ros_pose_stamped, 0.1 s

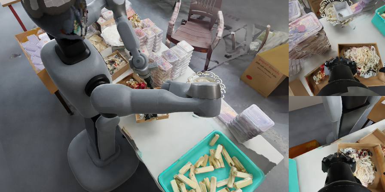R 209 -175 128, -43 13 -89, 44 90 -7, 6. L 380 -23 127, 25 -16 -95, -50 -87 2, 5. Camera -106 -595 1220, 31 43 -84, 82 -58 1
right_pose: {position: {x: 0.2085, y: -0.1752, z: 0.1280}, orientation: {x: -0.228, y: -0.946, z: -0.016, w: 0.229}}
right_gripper: {position: 0.0062}
left_pose: {position: {x: 0.3799, y: -0.0228, z: 0.1267}, orientation: {x: 0.955, y: -0.255, z: 0.143, w: 0.046}}
left_gripper: {position: 0.0053}

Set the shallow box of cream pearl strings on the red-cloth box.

right_pose: {position: {x: 0.1865, y: -0.1201, z: 0.1291}, orientation: {x: -0.317, y: -0.919, z: -0.043, w: 0.229}}
right_gripper: {position: 0.0000}
left_pose: {position: {x: 0.3860, y: -0.0075, z: 0.1288}, orientation: {x: 0.925, y: -0.350, z: 0.138, w: 0.060}}
left_gripper: {position: 0.0000}
